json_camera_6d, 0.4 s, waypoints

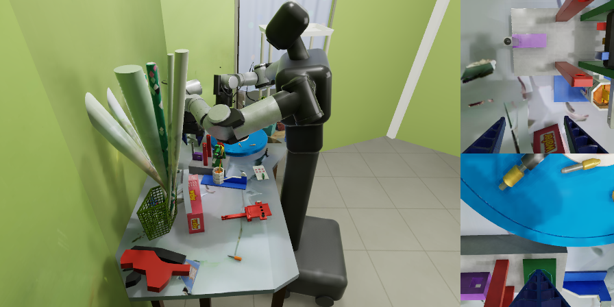R -38 -88 1457, -5 94 34, 98 10 -14, 0. L -174 -46 1284, 3 69 72, 98 10 -14, 57. Camera 886, 0 -82 -57
{"right": {"position": [-0.038, -0.088, 1.457], "rotation": [0.170, -0.325, 0.930, 0.984, 0.099, -0.145], "gripper": 0.000}, "left": {"position": [-0.174, -0.046, 1.284], "rotation": [0.172, -0.717, 0.675, 0.984, 0.101, -0.144], "gripper": 0.057}}

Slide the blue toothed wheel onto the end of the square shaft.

{"right": {"position": [-0.038, -0.084, 1.450], "rotation": [0.169, -0.329, 0.929, 0.984, 0.102, -0.144], "gripper": 0.000}, "left": {"position": [-0.174, -0.046, 1.284], "rotation": [0.172, -0.717, 0.676, 0.984, 0.100, -0.144], "gripper": 0.058}}
